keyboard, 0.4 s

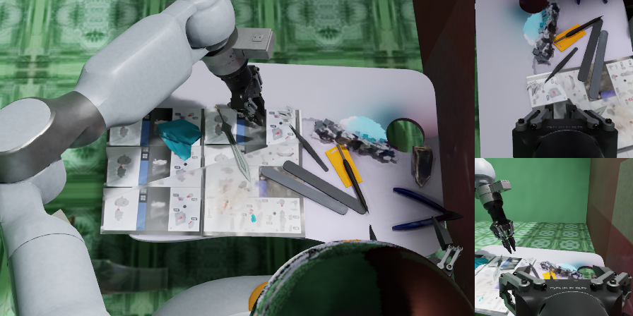R 265 996 316, -16 28 95, 99 2 16, 102. L 45 1101 557, 33 94 -12, -23 -5 -97, 21. Camera 1170, 0 92 39, 100 0 0

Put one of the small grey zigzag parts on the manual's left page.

L> d30 f11 w28 i1 e5 j2 z16
